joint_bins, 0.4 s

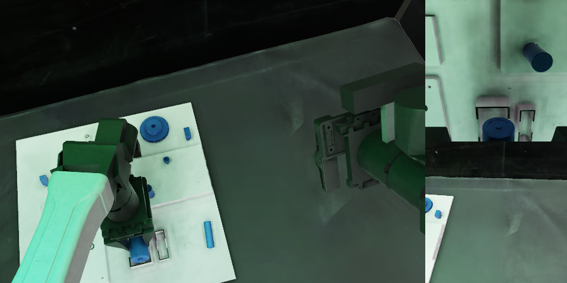R joints 1 72 71 -40 0 0, 340 -244 236, 76 1 -65, 2 -100 0, 73. L joints -22 128 109 -74 1 -17, 349 92 64, -5 0 -100, -8 -100 0, 29. Camera 182 -7 757, 41 -11 -91, -31 -95 -2

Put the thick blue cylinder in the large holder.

128 128 128 128 128 128 253 130 136 136 123 128 129 0
